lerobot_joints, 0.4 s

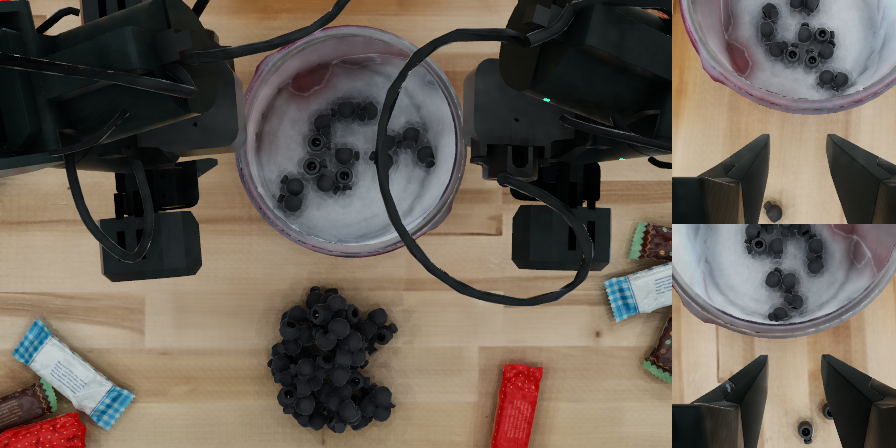R joints -16 89 60 -37 -6 -12, 75 -121 100, 0 40 -92, 100 -3 -1, 28. L joints 13 97 66 -36 4 7, 72 88 100, 2 -40 -91, -100 -8 1, 30. Camera 2 -1 713, 2 -1 -100, 0 -100 1
{"right_j1.pos": -15.6, "right_j2.pos": 89.1, "right_j3.pos": 59.6, "right_j4.pos": -37.3, "right_j5.pos": -5.9, "right_j6.pos": -11.9, "right_grip.pos": 35, "left_j1.pos": 12.7, "left_j2.pos": 96.5, "left_j3.pos": 65.8, "left_j4.pos": -36.4, "left_j5.pos": 3.8, "left_j6.pos": 6.6, "left_grip.pos": 38}

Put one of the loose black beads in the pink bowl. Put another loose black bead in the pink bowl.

{"right_j1.pos": -16.4, "right_j2.pos": 87.9, "right_j3.pos": 57.2, "right_j4.pos": -39.6, "right_j5.pos": -4.9, "right_j6.pos": -11.6, "right_grip.pos": 36, "left_j1.pos": 13.1, "left_j2.pos": 94.7, "left_j3.pos": 62.5, "left_j4.pos": -37.7, "left_j5.pos": 2.7, "left_j6.pos": 4.0, "left_grip.pos": 38}
